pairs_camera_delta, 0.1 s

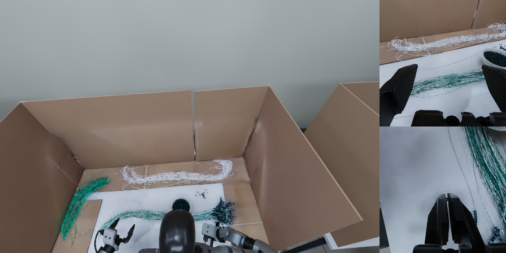R 85 573 900, -58 44 68, 25 -71 66, 2. L -309 469 817, 32 -50 81, 95 19 -26, 82. Camera 1089, -2 -68 -73

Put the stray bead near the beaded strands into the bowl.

R: position x=-2 y=-2 z=+0 rotation rx=+0.3 ry=-0.3 rz=+0.3 grip=-2 | L: position x=+0 y=+0 z=+0
